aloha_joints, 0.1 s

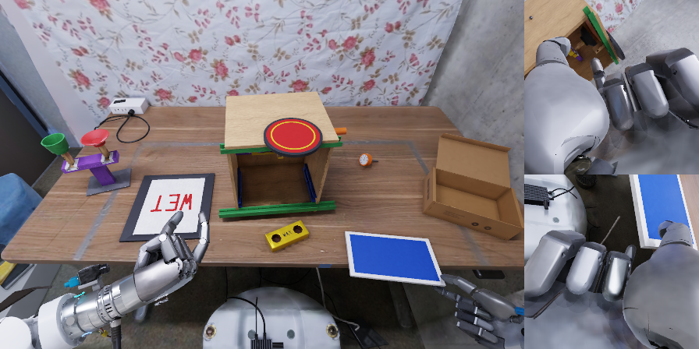R joints -109 -20 44 -120 59 -59 14, 239 -385 7, 59 80 -14, 8 11 99, 42, tips -61 -139 230, -60 -192 232, -20 -142 134, -1 -145 130, 17 -145 120. L joints 115 45 -9 -119 157 48 41, 298 172 215, 94 -9 34, -18 -95 25, 35, tips -77 146 216, -78 192 217, -35 150 115, -16 152 116, 7 157 113. Camera 42 28 609, 68 1 -74, 0 -100 -1
[2.003, 0.779, -0.159, -2.084, 2.746, 0.837, 0.724, 0.37, -0.077, 0.146, 0.216, -0.078, 0.192, 0.217, -0.035, 0.150, 0.115, -0.016, 0.152, 0.116, 0.007, 0.157, 0.113, -1.908, -0.349, 0.774, -2.088, 1.027, -1.038, 0.243, 0.44, -0.061, -0.139, 0.230, -0.060, -0.192, 0.232, -0.020, -0.142, 0.134, -0.001, -0.145, 0.130, 0.017, -0.145, 0.120]

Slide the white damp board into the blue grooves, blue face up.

[2.003, 0.779, -0.159, -2.084, 2.746, 0.837, 0.724, 0.35, -0.077, 0.146, 0.216, -0.078, 0.192, 0.217, -0.035, 0.150, 0.115, -0.016, 0.152, 0.116, 0.007, 0.157, 0.113, -1.885, -0.350, 0.765, -2.085, 1.036, -1.054, 0.226, 0.31, -0.058, -0.144, 0.229, -0.057, -0.185, 0.231, -0.020, -0.142, 0.134, -0.001, -0.145, 0.130, 0.017, -0.145, 0.120]
